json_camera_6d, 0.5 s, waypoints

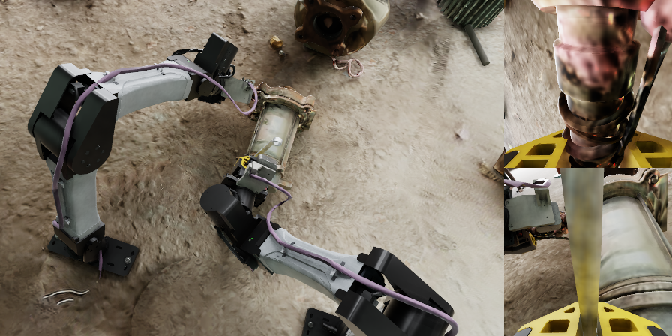R -4 -13 676, 18 -77 62, 89 40 23, 8. L -87 -235 812, 10 -26 96, -23 93 28, 27. Camera 747, 9 -39 -91
{"right": {"position": [-0.004, -0.013, 0.676], "rotation": [0.419, -0.508, -0.753, 0.890, 0.395, 0.229], "gripper": 0.008}, "left": {"position": [-0.087, -0.235, 0.812], "rotation": [0.968, 0.249, -0.037, -0.229, 0.933, 0.277], "gripper": 0.027}}

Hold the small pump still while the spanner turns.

{"right": {"position": [-0.018, -0.004, 0.671], "rotation": [0.041, -0.639, -0.768, 0.941, 0.283, -0.185], "gripper": 0.000}, "left": {"position": [-0.087, -0.235, 0.812], "rotation": [0.968, 0.249, -0.037, -0.230, 0.934, 0.275], "gripper": 0.000}}
